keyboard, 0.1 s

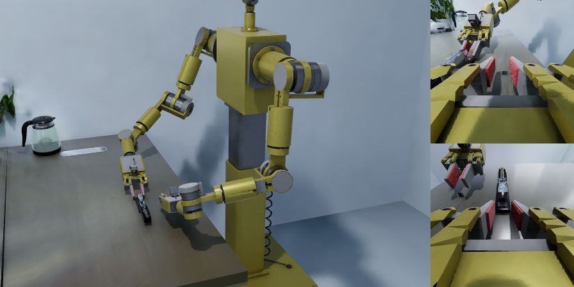R -302 855 1755, 27 40 -87, -96 0 -29, 28. L -183 837 1706, -33 27 90, 94 0 35, 25. Base. Camera 872, 0 34 94, 100 0 0

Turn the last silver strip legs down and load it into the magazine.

R> x12 L> d1 f1
